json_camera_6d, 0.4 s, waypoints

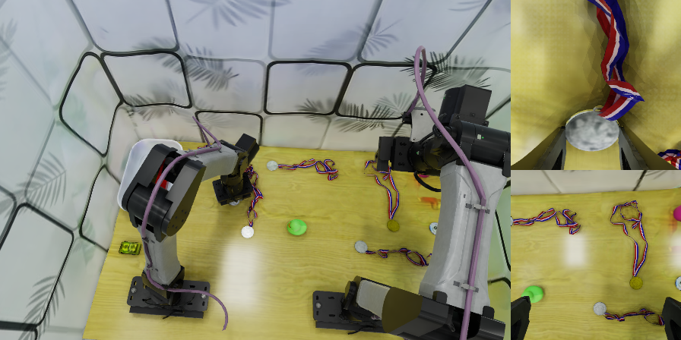R 311 -24 672, 0 3 100, 100 9 0, 90. L -64 88 939, -1 49 87, 95 -27 17, 35. Camera 879, 2 -49 -87
{"right": {"position": [0.311, -0.024, 0.672], "rotation": [0.093, -0.995, 0.026, 0.996, 0.093, -0.005], "gripper": 0.090}, "left": {"position": [-0.064, 0.088, 0.939], "rotation": [-0.315, -0.827, 0.465, 0.949, -0.267, 0.166], "gripper": 0.035}}

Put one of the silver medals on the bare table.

{"right": {"position": [0.311, -0.024, 0.672], "rotation": [0.093, -0.995, 0.026, 0.996, 0.093, -0.005], "gripper": 0.090}, "left": {"position": [-0.064, 0.088, 0.939], "rotation": [-0.313, -0.828, 0.465, 0.950, -0.267, 0.164], "gripper": 0.049}}
